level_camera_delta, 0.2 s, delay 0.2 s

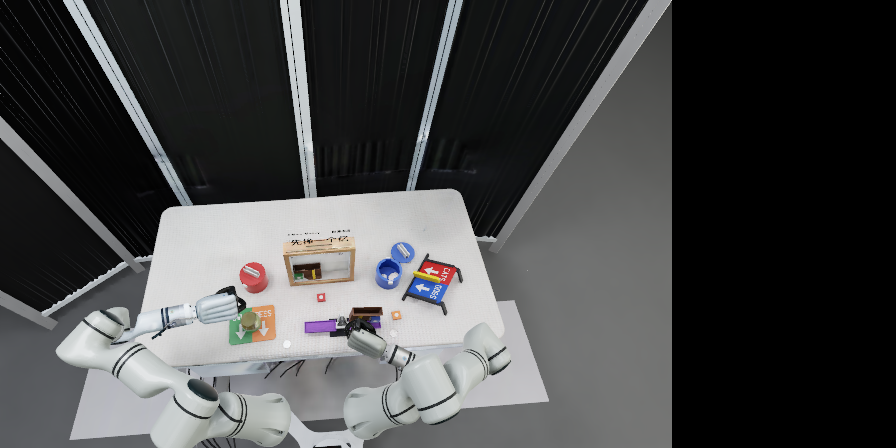R 54 1155 406, -13 61 78, -98 -17 -3, 7, tips -13 100 102, -31 110 130, -29 87 77, -41 86 60, -60 81 54. L -323 1070 447, 7 85 52, 99 0 -14, 19, tips 16 95 109, 41 112 136, 36 84 80, 49 85 63, 64 81 53. Camera 1233, -1 83 55, 100 1 0

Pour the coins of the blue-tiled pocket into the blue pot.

R498521496499500496493t500500501i500500500l500500500 L500500500500500500499t500500500i500500500l500500500
